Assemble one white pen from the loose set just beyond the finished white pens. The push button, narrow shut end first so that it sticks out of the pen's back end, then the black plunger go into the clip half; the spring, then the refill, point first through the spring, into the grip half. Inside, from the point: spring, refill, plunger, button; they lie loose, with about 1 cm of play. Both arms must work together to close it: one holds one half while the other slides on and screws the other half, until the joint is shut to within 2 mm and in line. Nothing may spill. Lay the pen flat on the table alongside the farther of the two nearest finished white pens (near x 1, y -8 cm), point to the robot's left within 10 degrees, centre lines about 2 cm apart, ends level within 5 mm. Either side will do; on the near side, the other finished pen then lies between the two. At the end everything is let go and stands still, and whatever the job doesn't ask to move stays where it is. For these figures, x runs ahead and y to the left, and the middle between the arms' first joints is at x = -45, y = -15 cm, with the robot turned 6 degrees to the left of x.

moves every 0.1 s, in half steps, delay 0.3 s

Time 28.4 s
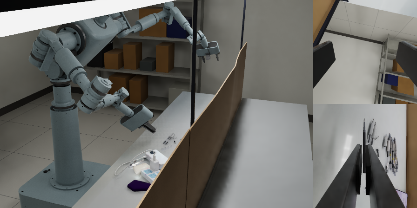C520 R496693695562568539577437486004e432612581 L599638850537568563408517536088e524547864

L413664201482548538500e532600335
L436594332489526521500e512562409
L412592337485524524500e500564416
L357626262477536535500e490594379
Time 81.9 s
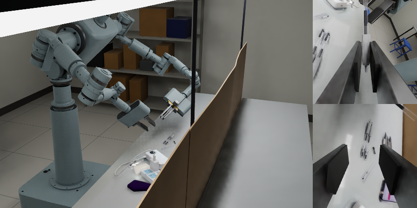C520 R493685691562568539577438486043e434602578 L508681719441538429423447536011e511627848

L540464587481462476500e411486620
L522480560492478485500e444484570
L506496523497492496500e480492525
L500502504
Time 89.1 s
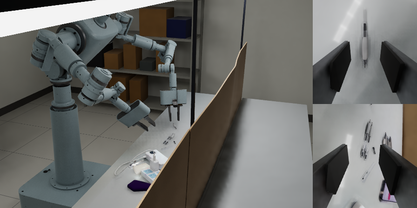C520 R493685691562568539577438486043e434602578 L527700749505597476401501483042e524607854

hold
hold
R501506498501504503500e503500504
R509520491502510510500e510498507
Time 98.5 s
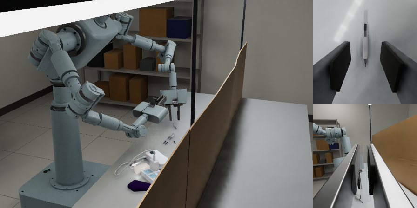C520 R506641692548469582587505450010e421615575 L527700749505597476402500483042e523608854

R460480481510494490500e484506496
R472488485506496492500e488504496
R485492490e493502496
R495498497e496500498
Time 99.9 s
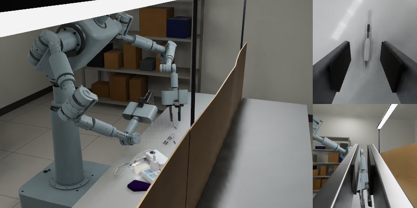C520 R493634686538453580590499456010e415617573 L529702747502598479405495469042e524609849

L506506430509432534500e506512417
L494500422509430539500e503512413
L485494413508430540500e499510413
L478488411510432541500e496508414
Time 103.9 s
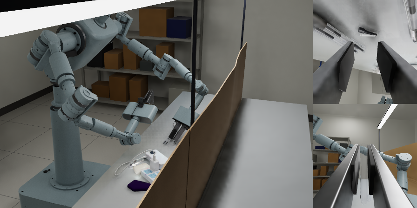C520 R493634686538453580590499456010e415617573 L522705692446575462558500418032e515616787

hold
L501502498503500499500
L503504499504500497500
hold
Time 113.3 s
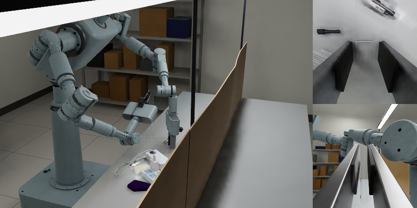C520 R493634686538453580590499456009e415617573 L520710681498600500517501401035e504602761

L502488501
L504476502
L502474501500500500507
L504476502500500500507
L501486498
hold
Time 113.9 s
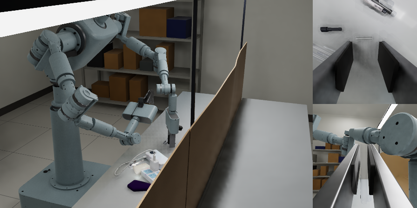C520 R493634686538453580590499456009e415617573 L520706681499600501516501401040e505601762

hold
hold
hold
L500500500500502500500e503500504
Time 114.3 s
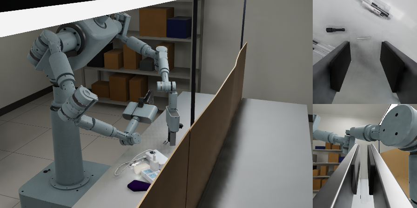C520 R493634686538453580590499456009e415617573 L520705681499600501516501401042e507600763

L499500502500508500500e503500504
L501500503498516499500e504500505
L501500503498524499500e504502505
L503500504500532500500e501502503
L503500504500536500500e500502500
L503502504500540500500e503504504
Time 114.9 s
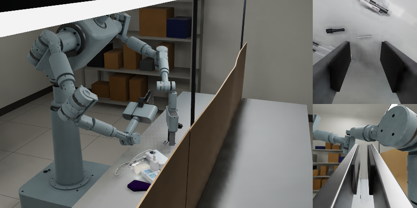C520 R493634686538453580590499456009e415617573 L520705681499600500504500400042e507600763

L502502505500546500500e503504504
L502500505500548500500e503502506
L503500504498550499500e505502507
L503500504498552499500e505504507
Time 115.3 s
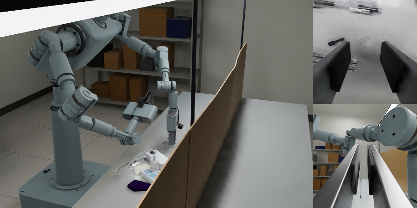C520 R493634686538453580590499456009e415617573 L521704682499600500472500404042e508600764

L503500506500552500500e503504506
L502500505500552500500e503504506
L502500505500550500500e503504506
L502500505500548500500e503502506
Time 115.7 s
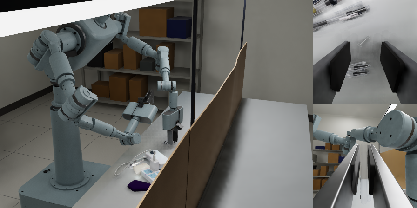C520 R493634686538453580590499456009e415617573 L521704683499600500436500423042e509601765

L503500504498546499500e505502507
L503500504499542497500e503502506
L502500505501536498500e503502504
L501500503500532500500e501502503
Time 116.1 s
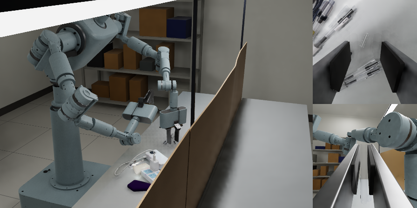C520 R493634686538453580590499456009e415617573 L522704684500600501412500453042e509601767

L501500503500526500500e501502503
L501500503500518500500e499502502
L502500501500510500500e500502500
Le498500499
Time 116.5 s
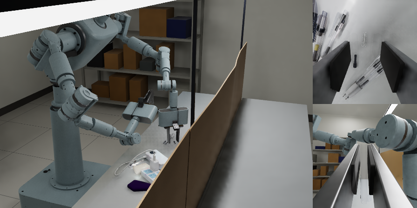C520 R493634686538453580590499456009e415617573 L522704685501600501403501476042e510601768

hold
hold
hold
hold
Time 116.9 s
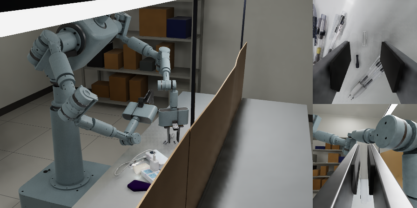C520 R493634686538453580590499456009e415617573 L522704685501600501402501480042e510602768

L498500499500500500495
L500502500500500500495
L500500500500500500495
L500500500500500500495
L500500500500500500495
L500500500500500500495
L500500500500500500495
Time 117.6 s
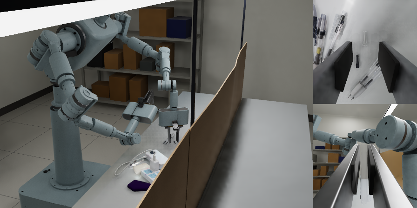C520 R493634686538453580590499456009e415617573 L522704685501600501402501480034e510602768

L500500500500500500495
L500500500500500500495
L500500500500500500495
L500500500500500500495
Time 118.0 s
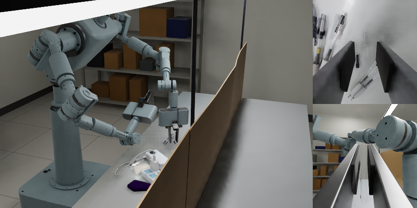C520 R493634686538453580590499456009e415617573 L522704685501600501402501480028e510602768

L500500500500500500495
L500500500500500500495
L500500500500500500495
L500500500500500500495
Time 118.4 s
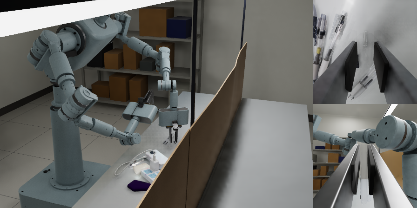C520 R493634686538453580590499456009e415617573 L522704685501600501402501480021e510602768

hold
hold
hold
hold
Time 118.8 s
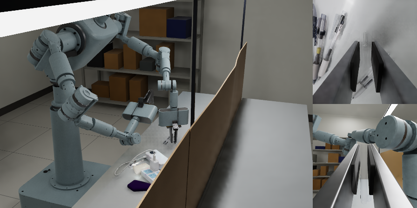C520 R493634686538453580590499456009e415617573 L522704685501600501402501480015e510602768

L501504498
L500506496
L499508497
L498508499
L500508500
L500508500
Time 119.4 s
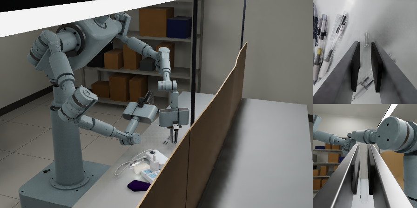C520 R493634686538453580590499456009e415617573 L523705685501600501402501480015e510602767

L500506500
L500506500
L500506500
L500504500
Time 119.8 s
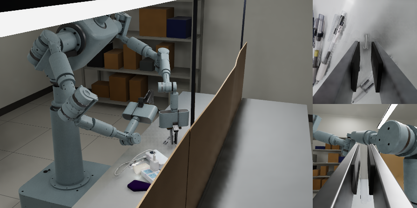C520 R493634686538453580590499456009e415617573 L523707685501600501402501480015e509603767

L501504498
L500504500
L500504500500502500500
L500506500
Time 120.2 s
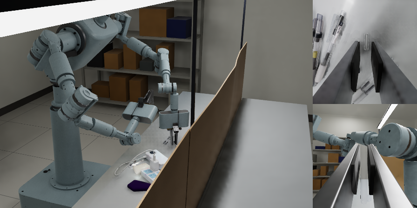C520 R493634686538453580590499456009e415617573 L523708685501600501402501480015e508604767

L500506500
hold
L500502500
L500504500
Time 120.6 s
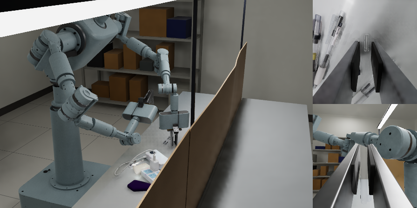C520 R493634686538453580590499456009e415617573 L523709685501600501402501481015e508604766

L498504499
L500504500
L500504500
hold
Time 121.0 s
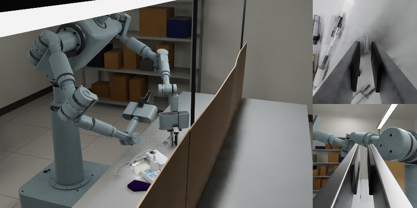C520 R493634686538453580590499456009e415617573 L523709685501600501402501481015e507604766

hold
hold
hold
L500502504
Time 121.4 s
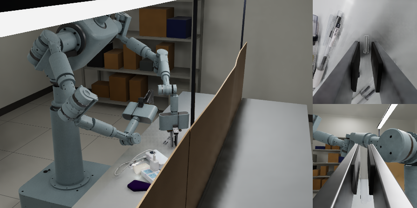C520 R493634686538453580590499456009e415617573 L523710685501600501402501481015e507605766

L501504507
L497504505
L497504505
L498498504
L501494503
L502496501500500500495
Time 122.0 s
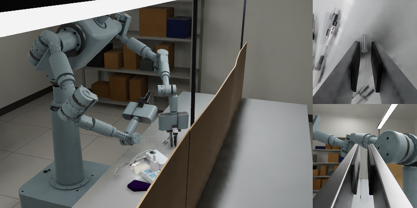C520 R493634686538453580590499456009e415617573 L522710685501600501402501481015e508605767

L502500501500500500495
L500500500500500500495
L500500500500500500495
L500500500500500500495
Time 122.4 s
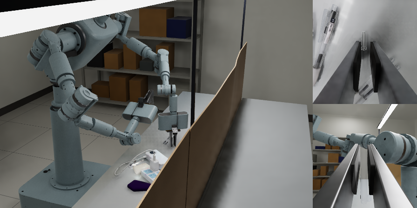C520 R493634686538453580590499456009e415617573 L522710686501600501402501482011e508605767

L500500500500500500495
hold
hold
L500500500500500500508
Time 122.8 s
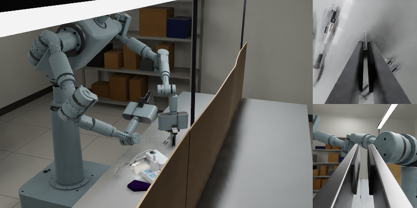C520 R493634686538453580590499456009e415617573 L522710686501600501402501482005e509605768

L500490500
L498480499
L501476498
L500476500
L500476500
L501478498
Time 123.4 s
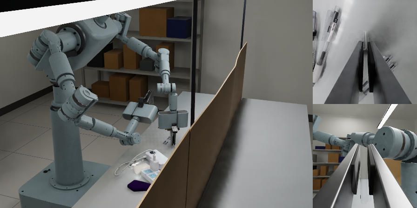C520 R493634686538453580590499456009e415617573 L522707686501600501402501482005e510603768

L501488498
hold
hold
hold
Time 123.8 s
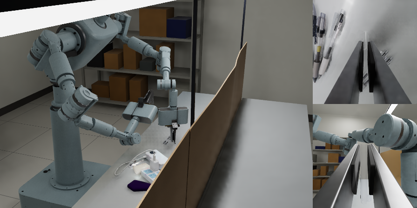C520 R493634686538453580590499456009e415617573 L522703686501600501402501482005e511601769

L499500502500502500500e501500503
L498500504500510500500e502504505
L495500504499518497500e504508509
L492500507499526497500e506510514
L488502510499534497500e506516519
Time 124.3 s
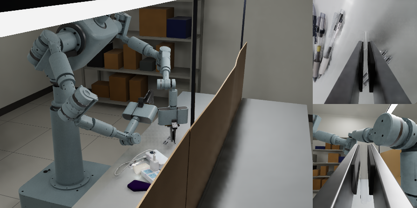C520 R493634686538453580590499456009e415617573 L522703686501600501401501485005e512602770

L491498509498538495500e507520524
L489496508498546492500e508522527
L487492507496552491500e510524532
L488486505494554490500e510526537
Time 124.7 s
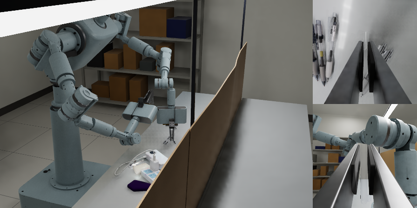C520 R493634686538453580590499456009e415617573 L520702687504600499401504510005e513604774

L492480502493556487500e509528539
L493474501494560486500e506530540
L496466498493560480500e505532541
L499456497492560477500e507532547
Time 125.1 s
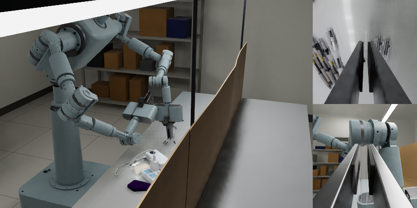C520 R493634686538453580590499456009e415617573 L518699688512599492414514550005e515610781

L503446499491560475500e505532550
L508438498490556472500e504532552
L511430501489552469500e499532552
L516420504489550465500e498532554
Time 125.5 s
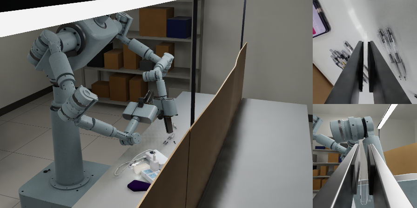C520 R493634686538453580590499456009e415617573 L518689687522595478451530582005e516616790

L518414509490546463500e498530551
L520408513491542461500e496528550
L524406519492536460500e494526549
L523404526494530460500e493524546
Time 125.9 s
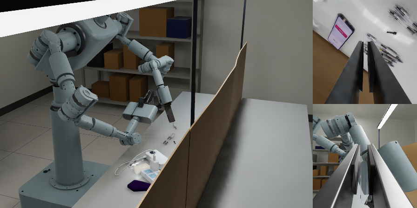C520 R493634686538453580590499456009e415617573 L521671688535585460496544590005e516623801

L522402530494526460500e493522546
L521406534495522463500e492520544
L520412538497518464500e492518541
L519418540497514467500e492514536
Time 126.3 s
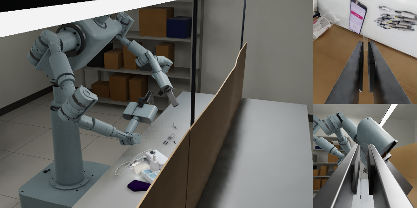C520 R493634686538453580590499456009e415617573 L526649692548569446533543584005e515628811

L515428540498510470500e493512530
L512438536498506474500e493510526
L509450530499504481500e494508520
L507464522500502487500e495506513
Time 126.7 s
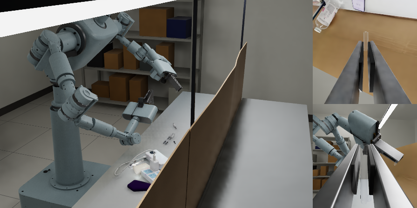C520 R493634686538453580590499456009e415617573 L531631701557554439552533579005e513631819

L504482514499502493500e498502508
L502494505e499502506
hold
hold
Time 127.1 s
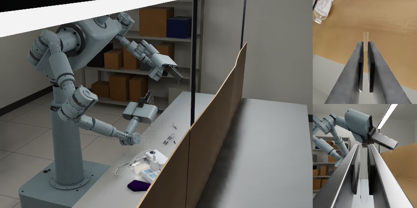C520 R493634686538453580590499456009e415617573 L532623706562548437557528577005e512633822

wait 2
L497500496e498502495
L494506490501500494500e489512487
L490514481502500488500e476524481
L477522472503500486500e465534472
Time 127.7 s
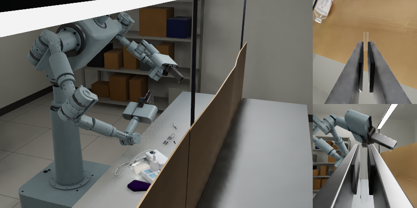C520 R493634686538453580590499456009e415617573 L533623706562548437557527577005e511634822

L466522466503500481500e454542466
L454518459501502478500e442546464
L443514458502502476500e436548463
L431506459501502473500e429546459
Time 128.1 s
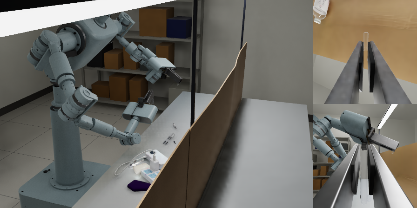C520 R493634686538453580590499456009e415617573 L529626701568540439560519578005e504640817

L420498459499504472500e425544462
L415488464499504472500e424538464
L414480470498502474500e426532465
L418476474496502478500e432526470
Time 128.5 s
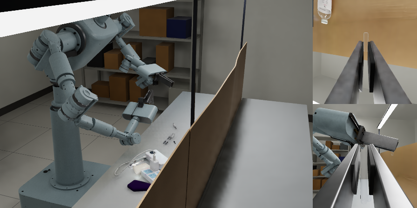C520 R493634686538453580590499456009e415617573 L515626692574525437564505577005e491649809

L427476479497502480500e443520476
L444480486499502486500e458512482
L468488492498502492500e475508491
L488496498e490502497
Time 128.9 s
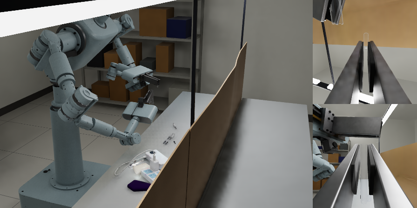C520 R493634686538453580590499456009e415617573 L500622687576511436565496576005e478655804

hold
hold
hold
hold
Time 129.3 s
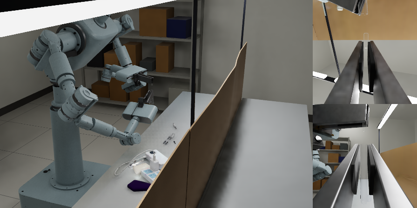C520 R493634686538453580590499456009e415617573 L494620685576506435565493575005e473657802

L500502500499498502500
L500504500
L500506500
L500506500499500502500
L500504500498498504500
L500504500
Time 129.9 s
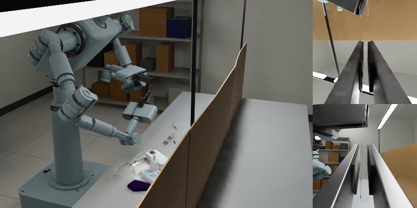C520 R493634686538453580590499456009e415617573 L494620685576506436565494576005e473657802

L500504500
L500504500497500501500
L502504501
L502504501499498502500
